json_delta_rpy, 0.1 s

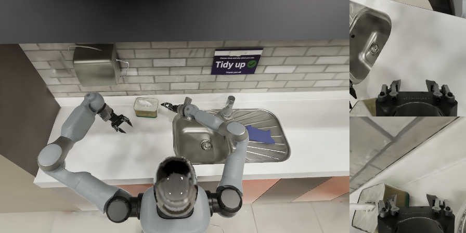R 756 40 48, 59 58 -56, 2 -70 -71, 70. L 497 268 157, -5 -48 -87, -51 77 -39, 57. Camera -193 17 1281, 57 -3 -82, -4 -100 1

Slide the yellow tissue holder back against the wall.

{"right": {"position": {"x": -0.6, "y": 10.6, "z": -0.2}}}
